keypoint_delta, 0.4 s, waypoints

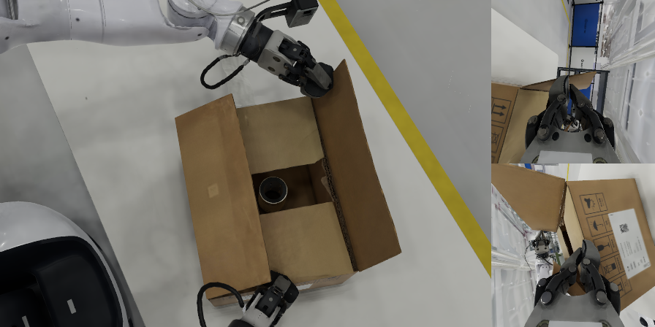R 59 878 104, 52 41 75, -23 91 -34, 0. L 128 815 402, 88 17 -45, 15 -98 -8, 0. Camera 1052, 0 95 31, 100 0 0

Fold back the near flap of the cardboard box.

R499503499499504499498504498 L482507502492500488492500488
